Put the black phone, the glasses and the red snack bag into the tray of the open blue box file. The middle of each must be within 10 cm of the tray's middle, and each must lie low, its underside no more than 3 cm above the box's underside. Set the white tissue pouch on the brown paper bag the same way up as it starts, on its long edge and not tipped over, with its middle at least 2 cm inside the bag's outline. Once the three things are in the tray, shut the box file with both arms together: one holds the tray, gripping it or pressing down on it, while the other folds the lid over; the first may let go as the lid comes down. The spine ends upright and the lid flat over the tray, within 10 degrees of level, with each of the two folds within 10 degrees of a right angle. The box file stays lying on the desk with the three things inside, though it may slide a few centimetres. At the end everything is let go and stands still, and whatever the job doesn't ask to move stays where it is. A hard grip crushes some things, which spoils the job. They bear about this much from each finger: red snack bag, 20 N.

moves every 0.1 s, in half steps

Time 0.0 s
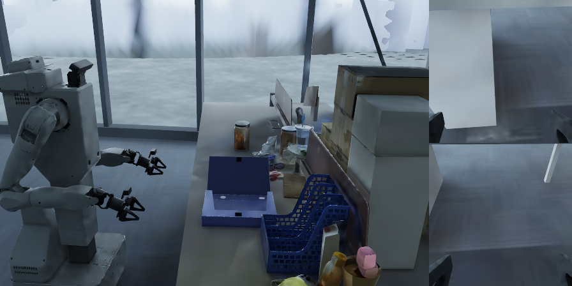C521 R414742638593535487487497401090e257731662 L427742765592537490489501401089e268731777 E500533

R505482508502494504500 B500500502
R512456517505488508500
R521428526507480511500
R529402529509474511500
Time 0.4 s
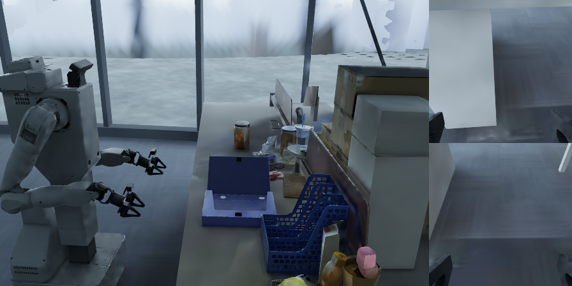C521 R415737643589545498497502400090e261732657 L427742765592537490489501401089e268731777 E500533

R532390533511470513500
R534386535509468513500
R538388532510468515500
R537394526506466519500e623392139
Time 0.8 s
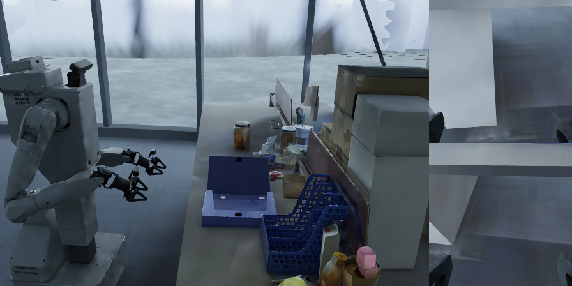C521 R421719647586549515512509401090e275735640 L427742765592537491490501401089e268731777 E500533

R537400530507456531500e652342106
R543392530508446541500e690292086
R556384520505440548500e723240075
R565376509504432556500e749188074
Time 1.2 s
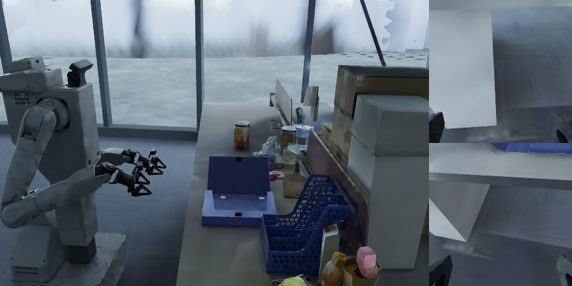C521 R425714652582551527523514404090e283730619 L427742765592537491490501401089e268731777 E500533

R570376499501426564500e766132080
R575372482497422573500e780078097
R565382463495432569500e752094136
R554392440493444565500e720112174
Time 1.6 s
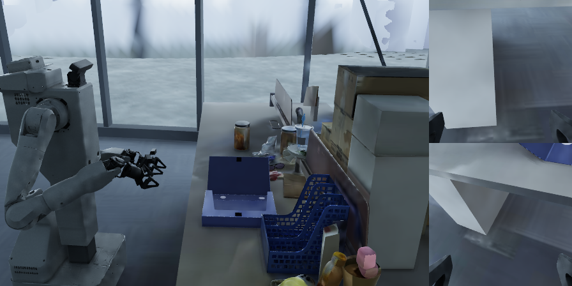C521 R430708662572553544541518411090e298720600 L427742765592537491490501401089e268731777 E500533

R544402417490456561500e683132210
R536412400488468558500e650156243
R529420388487476554500e622182278
R524428383487484548500e595212309
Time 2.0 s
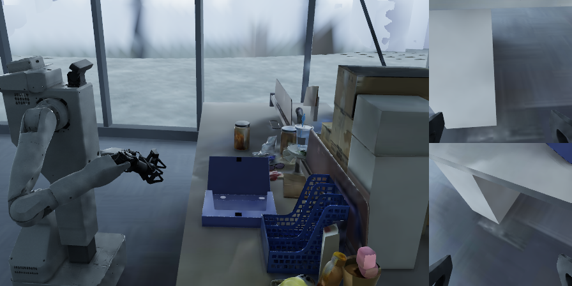C521 R433705666560560553552521417090e312706584 L427742765592537491490501401089e268731777 E500533

R522434381488492541500e570246340
R518440386490498535500e549280368
R515444394491502527500e531316396
R513452408492504521500e518354422
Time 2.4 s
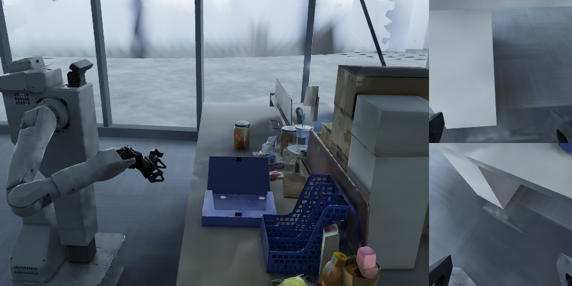C521 R434701659550568554553526419090e319688571 L427742765592537491490501401089e268731777 E500533

R510458427493504513500e509394447
R509468451494504505500e503436470
R508478479
R498498504
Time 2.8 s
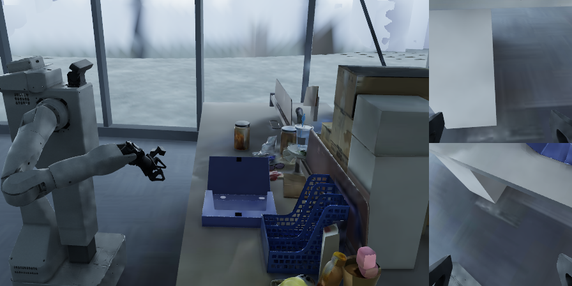C521 R437696649549571550549524416090e320676565 L427742765592537491490501401089e268731777 E500533

R495504511
R499498506
R499494506
R498496504
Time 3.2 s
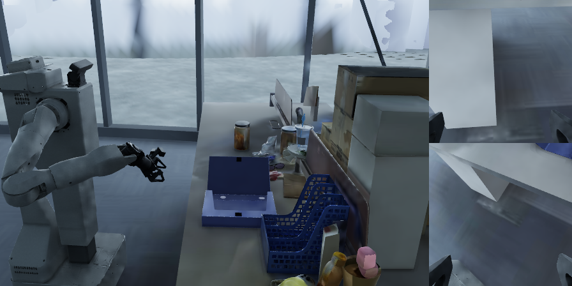C521 R436697650548572550549525417090e320676565 L427742765592537491490501401089e268731777 E500533

hold
hold
hold
Re503474490
Re506450481
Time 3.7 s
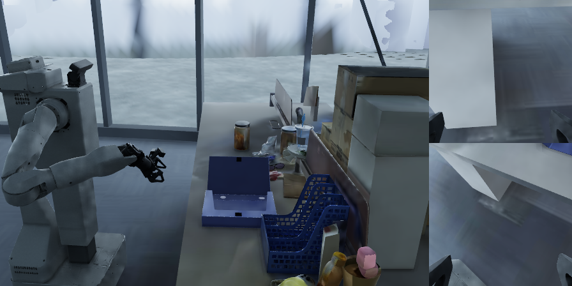C521 R435699652547572551550526417090e320674565 L427742765592537491490501401089e268731777 E500533

R503490494e506440477
R509480489e506442481
R506488495e506446483
R498506498e505448485
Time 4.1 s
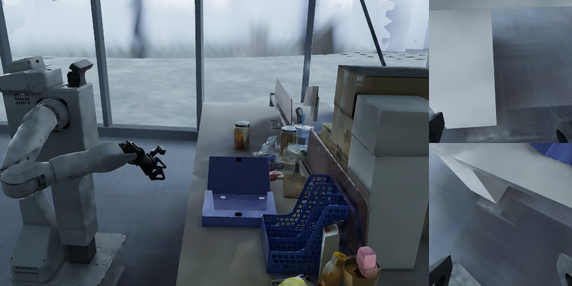C521 R436696651549571550550524417090e321665562 L427742765592537491490501401089e268731777 E500533

R498506498e505450485
R501496494e505450487
R503492494e505450487
R503494494e505454489
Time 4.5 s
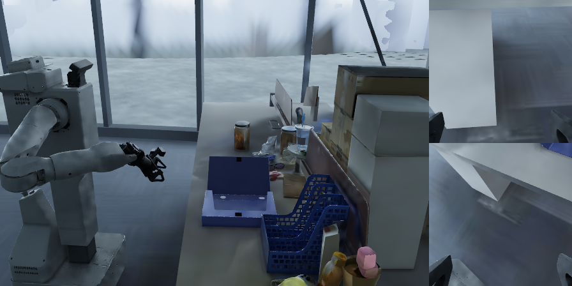C521 R436697651548572550550525417090e322659560 L427742765592537491490501401089e268731777 E500533

R500500496e505458491
R498506498e505462493
R500502496e505462493
Re505464493
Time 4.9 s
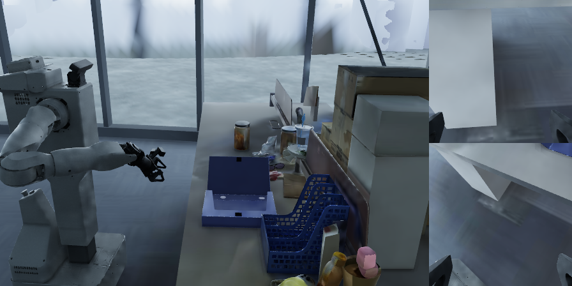C521 R435697651548572551550525417090e323654559 L427742765592537491490501401089e268731777 E500533

R502496498e506464495
Re506466495
Re506466495
Re506466497
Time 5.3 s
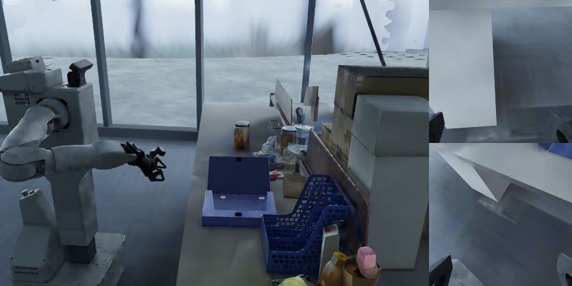C521 R436697651548572551550525417090e324649558 L427742765592537491490501401089e268731777 E500533

Re506466497
Re506466497
Re506466497
Re506466499
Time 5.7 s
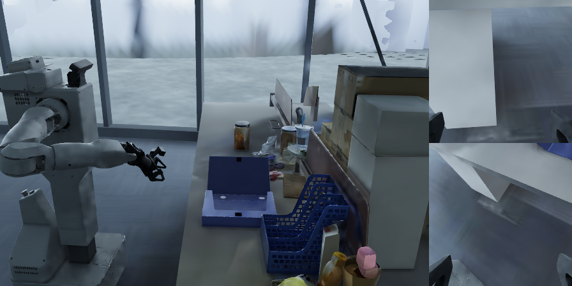C521 R436697651548572551550525417090e324644558 L427742765592537491490501401089e268730777 E500533

Re508446499
Re512434501
R498496498e512432503
R500492498e512438503 L500490500
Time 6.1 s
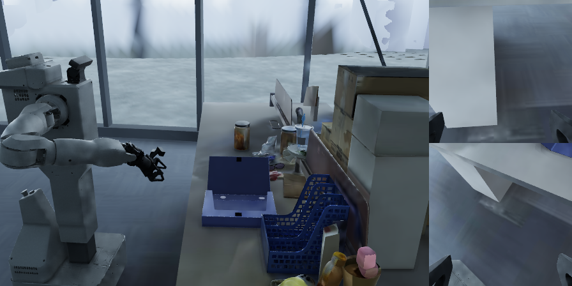C521 R436696652549571551551525418090e326636558 L427743765592537491490501401089e268725777 E500533

R498498496e510442503 L500494498
R489510495e510446503
R486514497499500506500e510446503 L498506500
R487512495e510446503 L500504500
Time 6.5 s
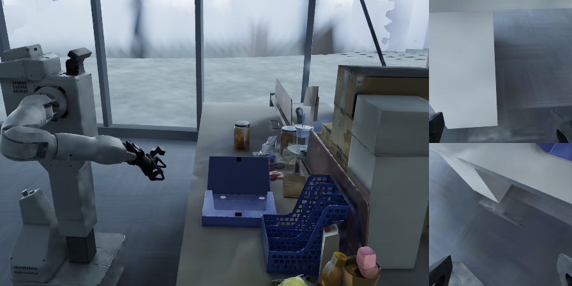C521 R435696652548571551550526417090e328628559 L427742766593537491490501401089e268715777 E500533

R494506497e513448505 L500504500
Re515452505 L498506500
R496508500e515454507 L498506498
R494512501e515458507 L500504498
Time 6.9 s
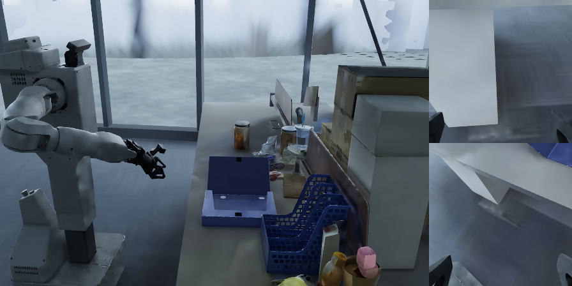C521 R436694652549571551550525417090e330621559 L426742766592537491490501401089e268705777 E500533

R492516499e515460507 L502504498
R498508498e515460509 L500504500
R500504500e517460508 L500506500
R498504502e517460508 L498506500
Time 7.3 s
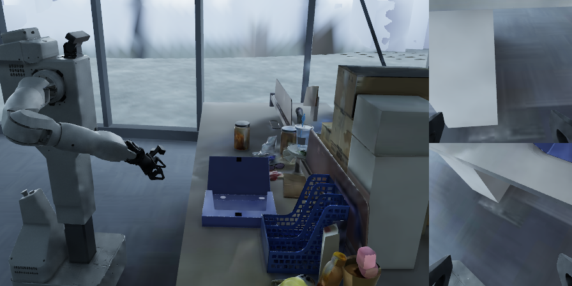C521 R436695651548571551550525417090e332614561 L426742766592537491490501401089e270696776 E500533

R498508502e517462510 L498508500
R498508500e517462510 L500506500
R500508500e517462510 L500506500
R498506500e517464512 L500506500
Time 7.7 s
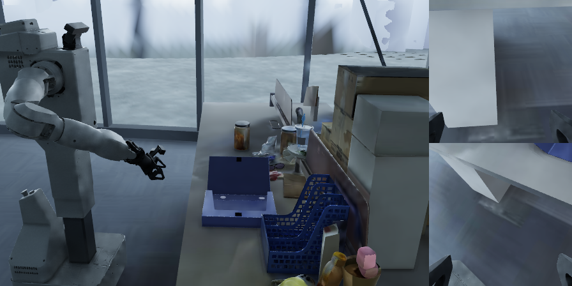C521 R436695651548571551550526417090e334608562 L426742766592537491490501401089e273687775 E500533

R498508500e517466512 L498506500
R498506500e517468512 L498508500
R498508500e515470512 L500506498
R498508502e513476511 L500506500
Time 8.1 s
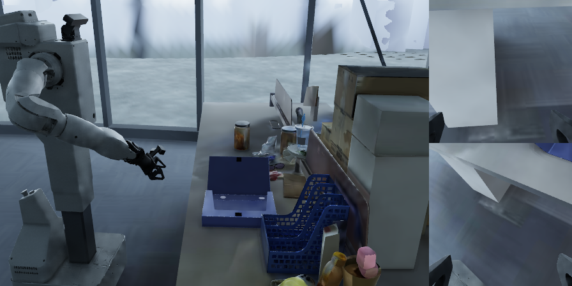C521 R435695651548572551550526417090e337603564 L426742766592537491490501401089e276679775 E500533

R498510500e511482509 L498506500
R502508498 L498512500
R502508498 L498512500
R498508500 L500508500
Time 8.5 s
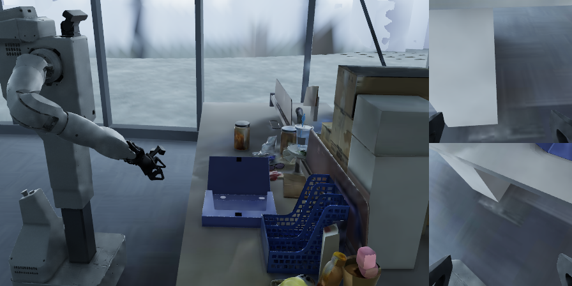C521 R436695651548572551550526417090e338600564 L426742766592537491490501401089e277676774 E500533

R500508502 L500506500
R500506502 L500506500
hold
hold
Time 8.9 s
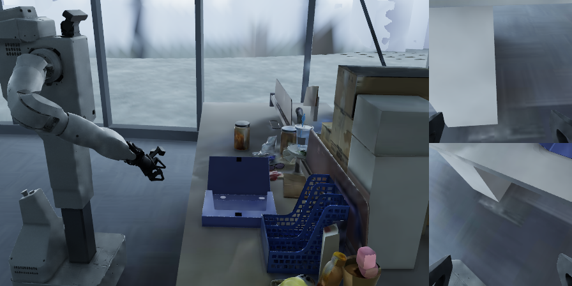C521 R435696652548572551550526417090e338601565 L426743766592537491490501401089e277676774 E500533

hold
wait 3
L498488520500496502500
L496478539499492506500
L494468557499490510500
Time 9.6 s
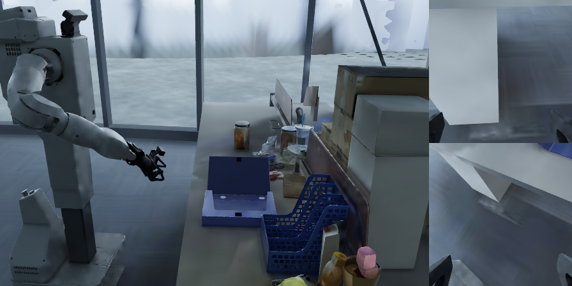C521 R435697652548572551550526417090e338601565 L427741769592539493492500400089e277676775 E500533

L493460571499486508500
L490472557499488508500
L488474556499490510500
L490468563497488510500e486490522
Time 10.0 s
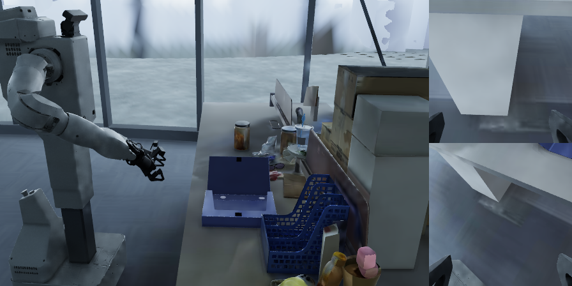C521 R435697652548572551550526417090e338601565 L426735780589545499500498400089e274675776 E500533

L491462569497486510500
L493474551501492506500
L493476545501492506500
L489472553499490510500
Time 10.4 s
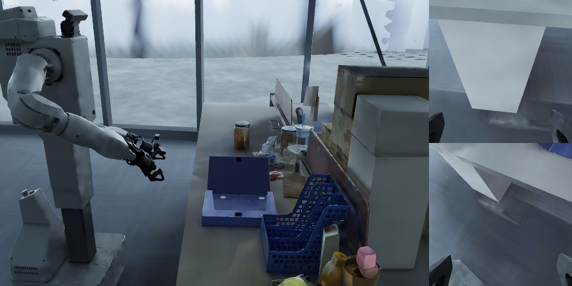C521 R435697652548572551550526417090e338601565 L425729791587550505507498400089e273674779 E500533

L487468568497488512500
L493472551501490506500
L494474543501492506500
L491472549497490510500
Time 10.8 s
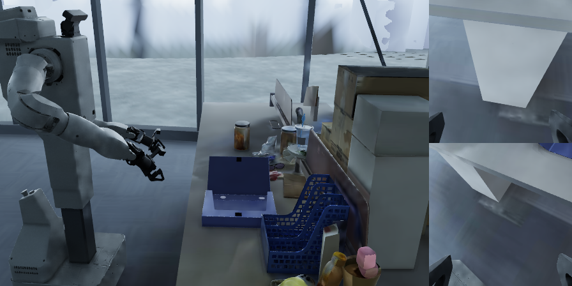C521 R435697652548572551550526417090e338601565 L424724801583555511515498401089e273674780 E500533

L491464565497488510500
L497470549500490504500
L496474543499492506500
L495470551497490510500
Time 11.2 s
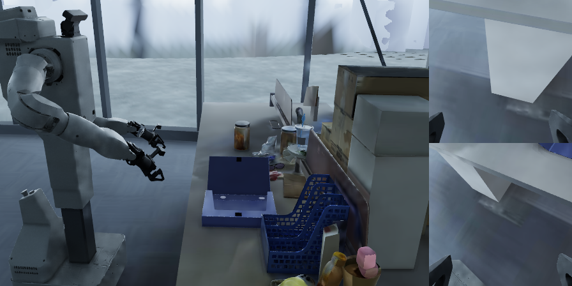C521 R435697652548572551550526417090e338601565 L422720812578560516522498402089e274674781 E500533

L493462567499488510500
L501464546500492504500
L502468540498492504500
L497468551497490508500
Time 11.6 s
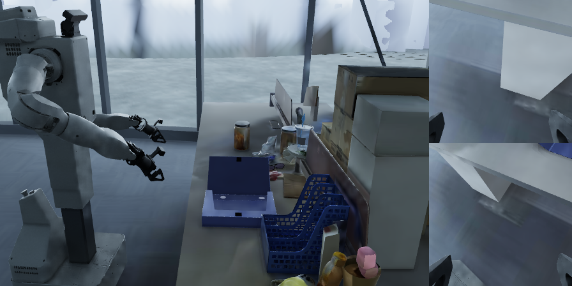C521 R435697652548572551550526417090e338601565 L421715822574565520528498404089e276675783 E500533

L496462563499488508500
L499468548501490506500
L501474532500494504500e511496529
L501478528498494504500e507494533
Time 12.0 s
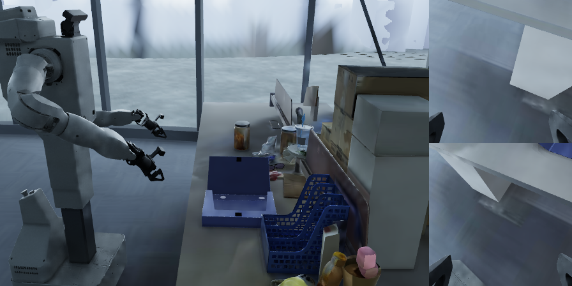C521 R435697652548572551550526417090e338601565 L421710831569568525535498406089e279676785 E500533

L500476534500496504500
L497480532500496504500
L496484524500496504500
L500484516
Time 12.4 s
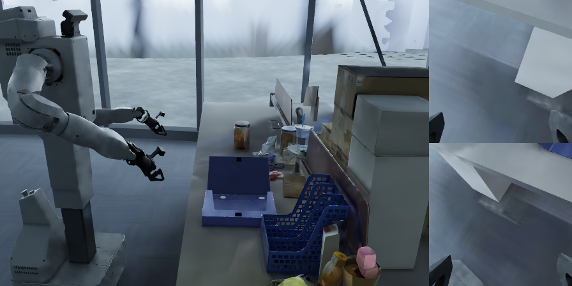C521 R435697652548572551550526417090e338601565 L420708836567570527538500407089e280675789 E500533

L501484514500498502500e499490532
L500486516500496502500e498488538
L498486520
L496490519500498504500
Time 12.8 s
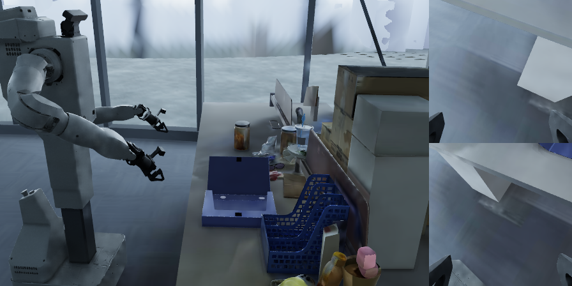C521 R435697652548572551550526417090e338601565 L421704840566569529540500408089e281675794 E500533

L493496509
L498496502e494490523
L498496502e492488523
L499494506
